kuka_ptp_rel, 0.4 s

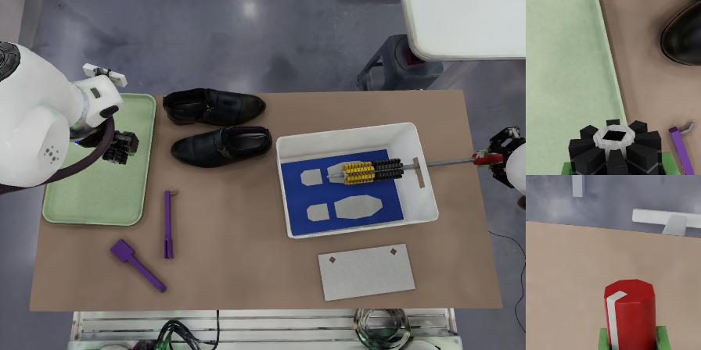R joints -54 -5 37 -139 23 148 51, 517 -547 103, 26 7 -96, -96 -10 -27, 29. L joints -14 -3 5 -121 0 121 3, 533 319 167, 0 -1 -100, -19 -98 1, 50. Camera 305 3 847, 23 -1 -97, -2 -100 0

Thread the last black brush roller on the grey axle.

R: GRIP(0.0)
L: PTP_REL {A1 -3.11, A2 0.24, A3 -2.86, A4 2.16, A5 -0.18, A6 -2.04, A7 4.65}
L: GRIP(10.2)
